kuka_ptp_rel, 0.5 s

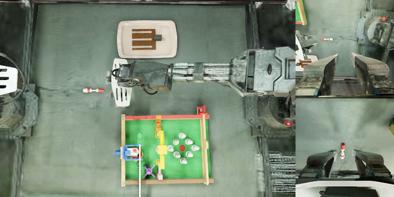R joints -9 33 -9 6 38 164, 69 116 53, -1 45 -89, -100 -6 -3, 34. L joints -2 -31 8 0 112 87, 1 295 339, 1 0 -100, -1 100 0, 24. Camera -116 -4 858, 18 -2 -98, 0 -100 2

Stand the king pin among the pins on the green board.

R: PTP_REL {A1 -0.03, A2 3.00, A3 -0.97, A4 0.54, A5 -3.34, A6 0.79}
R: GRIP(35.3)
L: PTP_REL {A1 0.09, A2 -0.17, A3 0.18, A4 0.05, A5 -0.21, A6 0.01}
L: GRIP(23.6)
